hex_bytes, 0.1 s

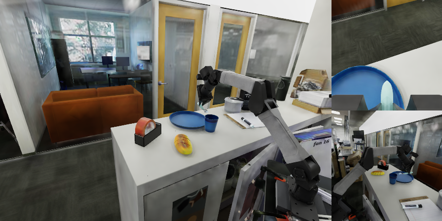R 229 329 949, -15 71 69, 98 5 17, 17. Camera 434, 1 37 93, 100 -2 0

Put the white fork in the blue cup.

82280A76680A86F7F4FFF
